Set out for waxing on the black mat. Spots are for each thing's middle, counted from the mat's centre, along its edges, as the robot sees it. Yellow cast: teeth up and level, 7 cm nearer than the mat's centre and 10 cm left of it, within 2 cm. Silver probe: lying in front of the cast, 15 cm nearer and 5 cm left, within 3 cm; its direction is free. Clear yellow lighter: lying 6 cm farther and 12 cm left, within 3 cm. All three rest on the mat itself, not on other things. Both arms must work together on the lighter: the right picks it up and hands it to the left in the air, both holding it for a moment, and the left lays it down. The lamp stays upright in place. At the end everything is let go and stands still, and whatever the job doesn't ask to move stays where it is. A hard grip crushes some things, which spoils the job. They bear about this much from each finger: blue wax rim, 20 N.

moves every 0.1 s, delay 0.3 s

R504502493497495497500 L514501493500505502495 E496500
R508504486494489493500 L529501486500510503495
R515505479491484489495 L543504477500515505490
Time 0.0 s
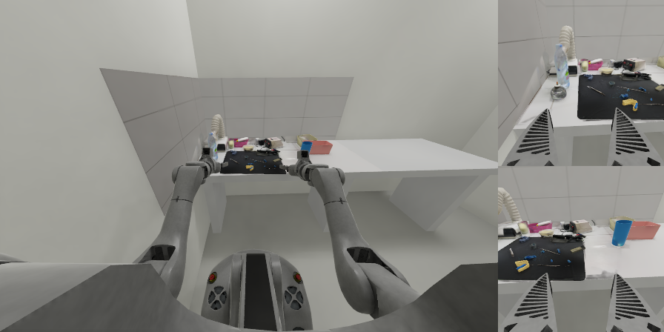C531 R559614439498545590600504500119e549596282 L449608445501542591600500499119e433595284 E500530

R519505476489481487495 L551506472500518506490
R523504475488480485490 L555507469500519507490
R525503476488479485490 L554506469500520508490
R527502478488480485490 L555506470499520508490
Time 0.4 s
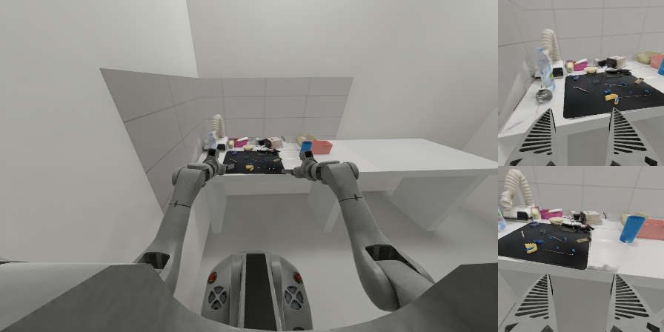C531 R561617432487554583598495519115e563595284 L463608438514541590598505483107e429596282 E500530

R529502479489481485490 L553505471500520508490
R527499480489480485490 L554502471500521507490
R527499481489480485491 L554500472501520507490
R528495483490480486490 L555499473501520507490
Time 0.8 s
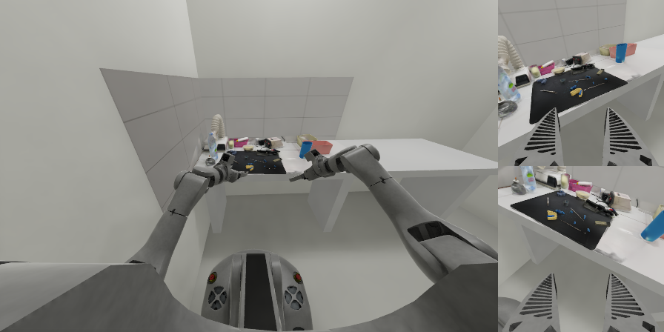C531 R565621422476570567587485547101e587587287 L485610426532544584590514458091e422595279 E500530

R527494484490480486492 L555499473501520507490
R525493485490480486490 L552497475502520507490
R522493485491480487492 L552498476502519507490
R520495483490480487490e505467516 L542498482502515506490
